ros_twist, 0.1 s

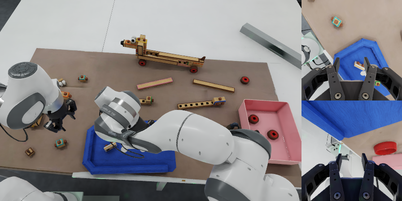R 273 -25 134, -30 -64 -71, 91 -42 0, 49. L 306 349 233, -1 0 -100, 90 -44 -1, 57. Camera 0 -1 975, 51 1 -86, 6 -100 2

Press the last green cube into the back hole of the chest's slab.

right_twist: {linear: {x: 0.000, y: 0.000, z: 0.000}, angular: {x: 0.00, y: 0.00, z: 0.00}}
right_gripper: {position: 0.050}
left_twist: {linear: {x: 0.000, y: 0.000, z: 0.000}, angular: {x: 0.00, y: 0.00, z: 0.00}}
left_gripper: {position: 0.058}
